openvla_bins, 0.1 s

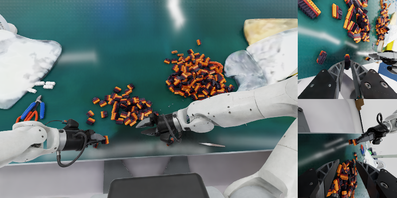R -31 127 644, -87 28 40, -48 -62 -62, 44. L -200 174 625, 63 18 75, 71 -52 -47, 13. Camera 713, 0 -48 -88

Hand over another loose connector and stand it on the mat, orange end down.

129 128 129 139 121 125 142 128 128 128 128 128 128 22
